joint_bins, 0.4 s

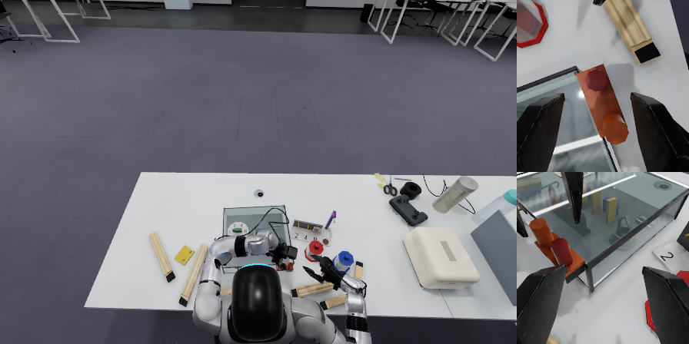R joints 39 -45 -40 -31 41 23 61, 191 -207 138, 62 68 -39, 73 -68 -1, 50. L joints -80 8 -55 -6 -30 74 -54, 197 -122 131, -16 -48 -86, -95 32 0, 45. Camera -108 13 1027, 65 -3 -76, -3 -100 2

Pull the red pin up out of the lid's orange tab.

128 128 128 128 128 128 128 150 135 120 123 132 132 125 136 135
